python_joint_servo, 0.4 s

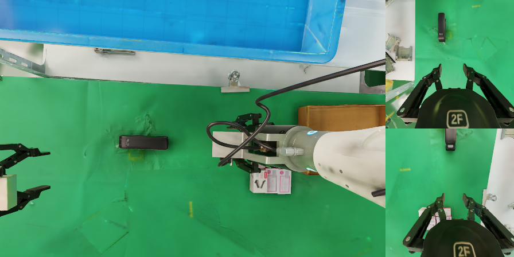R joints 121 -63 -116 64 -65 -59 30, 428 -158 70, 1 22 -97, 100 -3 0, 55. L joints -121 37 99 -59 61 80 0, 381 244 131, 0 -43 -90, -100 1 -1, 64. Camera 467 -11 679, -1 -9 -100, -2 -100 9
right.servo_j([2.119, -1.099, -2.017, 1.111, -1.141, -1.025, 0.522])
right.gripper.move(0.055)
left.servo_j([-2.112, 0.653, 1.728, -1.025, 1.065, 1.388, -0.008])
left.gripper.move(0.064)

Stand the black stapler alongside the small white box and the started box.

right.servo_j([2.114, -1.188, -1.985, 1.117, -1.149, -1.010, 0.617])
right.gripper.move(0.056)
left.servo_j([-2.113, 0.654, 1.731, -1.025, 1.063, 1.387, -0.007])
left.gripper.move(0.065)
